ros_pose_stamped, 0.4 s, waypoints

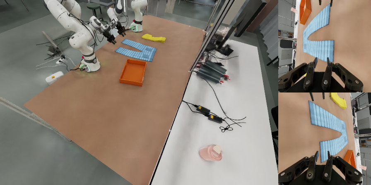R -18 -83 71, 71 15 -69, 70 -4 71, 39. L -25 147 71, 71 -14 -69, -71 -8 -70, 40. Camera 873 -1142 877, -24 53 -81, 88 48 5
right_pose: {position: {x: -0.0181, y: -0.0826, z: 0.0709}, orientation: {x: 0.641, y: 0.659, z: 0.326, w: 0.218}}
right_gripper: {position: 0.0395}
left_pose: {position: {x: -0.0249, y: 0.1474, z: 0.0709}, orientation: {x: -0.659, y: 0.643, z: -0.327, w: 0.214}}
left_gripper: {position: 0.0404}

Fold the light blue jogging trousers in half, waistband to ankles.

right_pose: {position: {x: -0.0533, y: -0.0894, z: 0.1128}, orientation: {x: 0.667, y: 0.687, z: 0.239, w: 0.161}}
right_gripper: {position: 0.0403}
left_pose: {position: {x: -0.0597, y: 0.1533, z: 0.1124}, orientation: {x: -0.688, y: 0.669, z: -0.235, w: 0.157}}
left_gripper: {position: 0.0402}
